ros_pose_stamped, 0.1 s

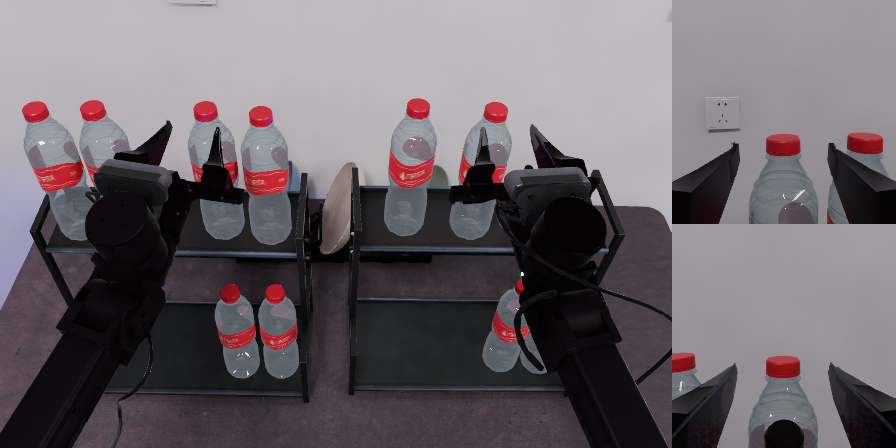R 477 -221 543, 96 10 25, 10 -99 0, 61. L 477 168 540, 95 -18 24, -18 -98 0, 62. Camera -129 -7 1030, 68 0 -73, 0 -100 1
right_pose: {position: {x: 0.4771, y: -0.2210, z: 0.5431}, orientation: {x: -0.613, y: -0.033, z: -0.789, w: 0.040}}
right_gripper: {position: 0.0613}
left_pose: {position: {x: 0.4766, y: 0.1676, z: 0.5402}, orientation: {x: 0.615, y: -0.058, z: 0.783, w: 0.072}}
left_gripper: {position: 0.0620}

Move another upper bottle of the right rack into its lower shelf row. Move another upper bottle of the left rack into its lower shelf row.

right_pose: {position: {x: 0.4869, y: -0.2200, z: 0.5430}, orientation: {x: -0.612, y: -0.033, z: -0.789, w: 0.041}}
right_gripper: {position: 0.0621}
left_pose: {position: {x: 0.4858, y: 0.1657, z: 0.5412}, orientation: {x: 0.614, y: -0.058, z: 0.784, w: 0.074}}
left_gripper: {position: 0.0624}
